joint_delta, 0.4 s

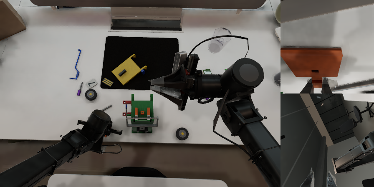R joints 16 88 70 23 -76 120, 314 -37 358, -3 100 1, -42 0 -91, 17. L joints -35 88 39 -12 -12 162, 295 142 14, 47 -11 -88, 22 98 0, 9. Camera 143 -4 756, 35 1 -94, 4 -100 0

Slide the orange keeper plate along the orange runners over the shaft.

R516425486416542463542 L505465534422506504491
